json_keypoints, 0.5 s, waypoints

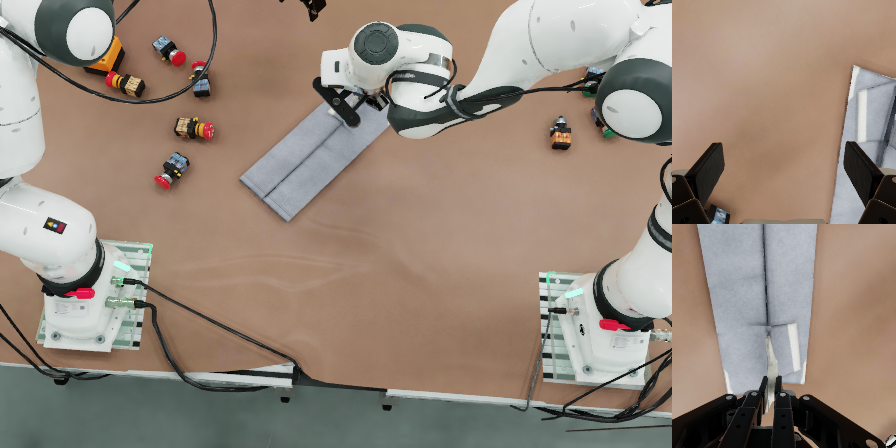R 418 -9 109, 34 5 -94, 64 73 26, 11. L 581 136 171, -5 -10 -99, -61 -78 10, 89. Camera -303 15 1217, 35 1 -94, 6 -100 1
{"right": {"points": [378.1, -14.5, 222.0, 408.4, -20.4, 105.0, 428.3, 2.3, 113.1]}, "left": {"points": [586.5, 147.1, 290.8, 547.6, 93.1, 177.1, 614.3, 178.2, 165.8]}}

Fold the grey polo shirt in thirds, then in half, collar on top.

{"right": {"points": [367.1, -37.1, 178.1, 402.3, -34.3, 63.0, 415.7, -20.8, 69.1]}, "left": {"points": [543.8, 222.1, 313.7, 508.3, 177.4, 194.9, 576.0, 263.0, 192.6]}}
